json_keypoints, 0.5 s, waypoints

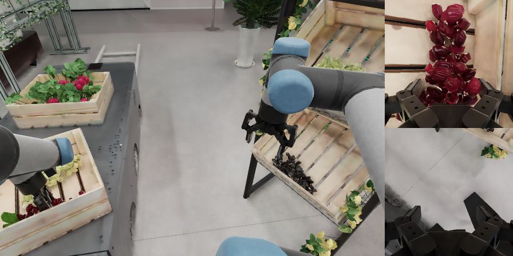R 337 -250 289, 0 2 -100, -68 -73 -2, 85. L 378 428 45, -22 -30 -93, -84 -42 34, 85. Camera -129 31 738, 79 -11 -61, -14 -99 0
{"right": {"points": [336.1, -252.1, 409.3, 372.3, -211.6, 290.1, 300.9, -288.5, 288.5]}, "left": {"points": [404.6, 463.2, 156.9, 333.6, 405.7, 63.0, 422.2, 449.5, 27.8]}}

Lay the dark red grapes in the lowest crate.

{"right": {"points": [336.0, -252.1, 409.2, 372.3, -211.6, 290.0, 300.9, -288.5, 288.4]}, "left": {"points": [403.9, 462.2, 153.8, 334.4, 405.5, 59.5, 419.6, 447.6, 25.4]}}
